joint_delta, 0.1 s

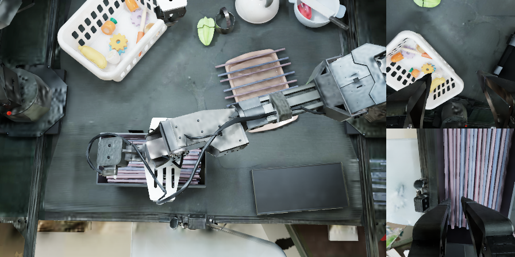R joints 18 38 -49 3 84 19, -201 77 185, -13 23 -97, 99 2 -13, 12. L joints 16 16 -33 0 106 -1, 116 65 280, 1 0 -100, -96 -27 -1, 61. Camera -250 -8 838, 21 3 -98, 1 -100 -3

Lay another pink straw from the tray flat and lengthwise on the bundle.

R498456578498465488499 L500500500500500500501
